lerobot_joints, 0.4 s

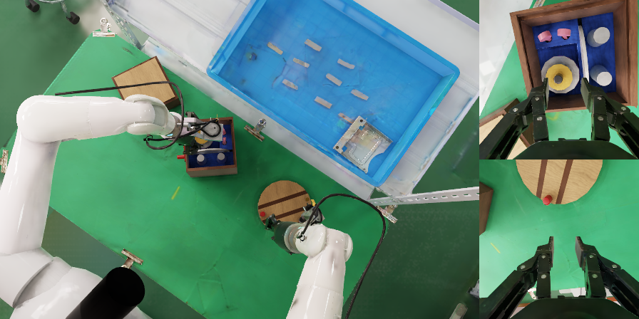R joints 139 -60 -127 60 -48 -79 127, 394 -206 189, -6 20 -98, -33 -93 -17, 29. L joints -127 68 99 -72 84 75 -80, 490 129 169, 20 -12 -97, -83 -55 -10, 43. Camera 329 -141 1539, 13 10 -99, 60 -80 0
{"right_j1.pos": 139.5, "right_j2.pos": -60.2, "right_j3.pos": -127.3, "right_j4.pos": 59.7, "right_j5.pos": -48.0, "right_j6.pos": -79.3, "right_j7.pos": 127.4, "right_grip.pos": 31, "left_j1.pos": -127.4, "left_j2.pos": 68.2, "left_j3.pos": 99.2, "left_j4.pos": -72.1, "left_j5.pos": 84.3, "left_j6.pos": 75.3, "left_j7.pos": -80.3, "left_grip.pos": 46}

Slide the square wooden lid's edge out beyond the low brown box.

{"right_j1.pos": 139.5, "right_j2.pos": -60.2, "right_j3.pos": -127.3, "right_j4.pos": 59.7, "right_j5.pos": -48.0, "right_j6.pos": -79.3, "right_j7.pos": 127.4, "right_grip.pos": 32, "left_j1.pos": -128.7, "left_j2.pos": 69.1, "left_j3.pos": 102.1, "left_j4.pos": -69.0, "left_j5.pos": 86.8, "left_j6.pos": 79.1, "left_j7.pos": -68.5, "left_grip.pos": 86}
